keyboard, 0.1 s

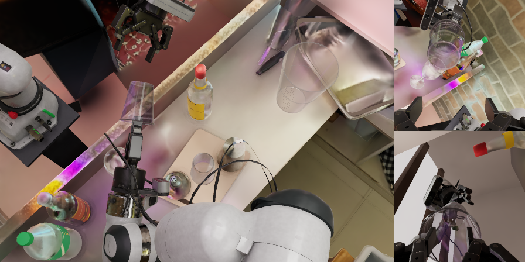R -144 861 318, 12 -26 96, -24 93 28, 48. L -161 833 479, -42 50 -76, -73 -68 -4, 89. Camera 1213, 0 95 32, 100 0 0

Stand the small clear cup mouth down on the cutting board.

R> d1 w1 x1 L> d4 s4 k3 l3
